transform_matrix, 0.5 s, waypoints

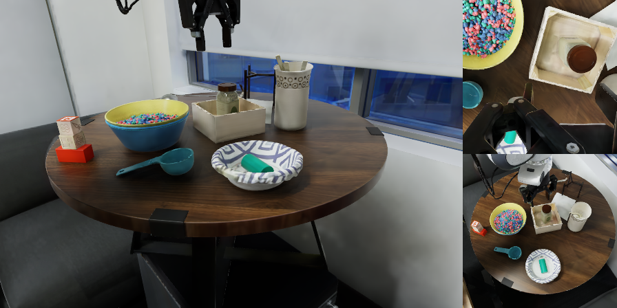R 609 11 198, 1 -4 -100, 100 -4 2, 69. Camera 152 -479 258, 65 64 -42, 69 -72 -3
matrix: 0.045 0.999 0.014 0.609 0.998 -0.045 -0.038 0.011 -0.037 0.015 -0.999 0.198; gripper: 0.069

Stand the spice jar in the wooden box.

matrix: 0.020 1.000 0.001 0.603 1.000 -0.020 0.004 0.016 0.004 0.001 -1.000 0.202; gripper: 0.070
